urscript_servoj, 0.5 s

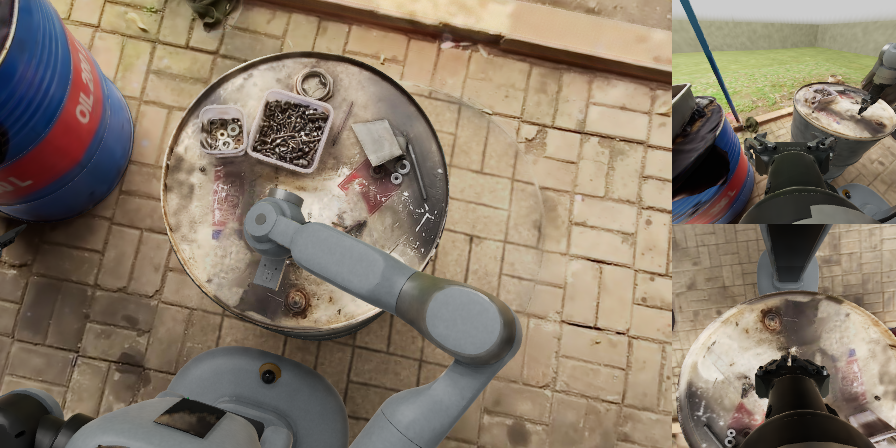R joints -144 -72 93 102 2 11 -65, 390 -20 13, 0 0 -100, 0 100 0, 8. L joints 142 -53 -114 -121 -53 35 52, 299 466 185, 76 -31 -57, -37 -93 1, 102. Camera 237 -169 1327, 18 6 -98, 31 -95 0
servoj([-2.5056, -1.2612, 1.6181, 1.7840, 0.0394, 0.1937, -1.1351]) # right
rq_move(234) # right
servoj([2.4773, -0.9272, -1.9822, -2.1123, -0.9237, 0.6081, 0.9128]) # left
rq_move(0) # left

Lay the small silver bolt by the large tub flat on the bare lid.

servoj([-2.5065, -1.2646, 1.6181, 1.7809, 0.0381, 0.1926, -1.1339]) # right
rq_move(206) # right
